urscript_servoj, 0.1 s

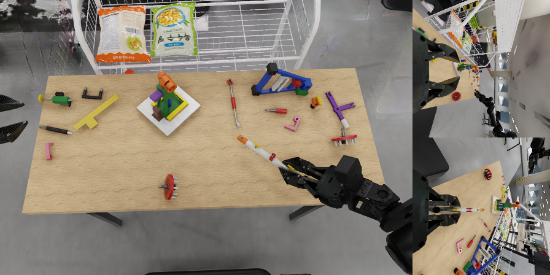R joints 28 -54 3 -118 -28 17 27, 392 -205 65, 54 64 -55, 78 -63 3, 16. L joints -30 66 -41 -54 66 -20 -85, 476 401 242, 34 -92 -21, -94 -35 -1, 43. Camera 157 10 846, 38 -2 -92, -3 -100 0
servoj([0.4857, -0.9360, 0.0461, -2.0554, -0.4949, 0.3027, 0.4725]) # right
rq_move(212) # right
servoj([-0.5152, 1.1484, -0.7232, -0.9370, 1.1487, -0.3448, -1.4907]) # left
rq_move(137) # left

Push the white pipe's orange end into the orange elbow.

servoj([0.4662, -0.9515, -0.0068, -2.3170, -0.5737, 0.6240, 0.2559]) # right
rq_move(255) # right
rq_move(135) # left
